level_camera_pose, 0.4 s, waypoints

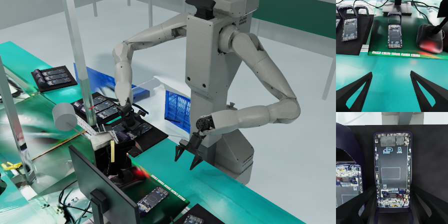R -192 1272 1644, 21 95 23, 71 1 -70, 75. L 77 1173 1272, -47 70 -53, -75 0 66, 90. Base. Camera 1276, 0 56 83, 100 0 0
R452818661521595523571501430075 L519793568453570447425500566090 B500500500

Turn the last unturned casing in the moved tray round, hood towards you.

R452817661522595523571500429067
